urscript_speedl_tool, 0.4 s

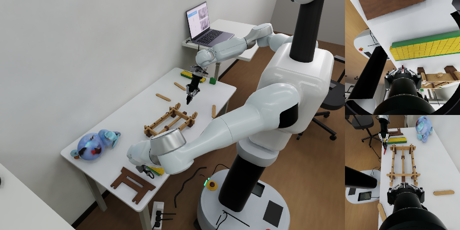R 95 851 1052, -30 89 -34, -76 0 65, 6. L 3 949 702, 52 71 48, -68 0 73, 5. Camera 962, 0 67 74, 100 0 0

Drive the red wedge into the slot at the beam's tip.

speedl(in_tool([-0.057, -0.041, -0.014, 0.05, -0.16, -0.19]), a=5) # right
rq_move(126) # right
speedl(in_tool([-0.046, 0.003, -0.049, -0.05, -0.04, -0.04]), a=5) # left
rq_move(255) # left
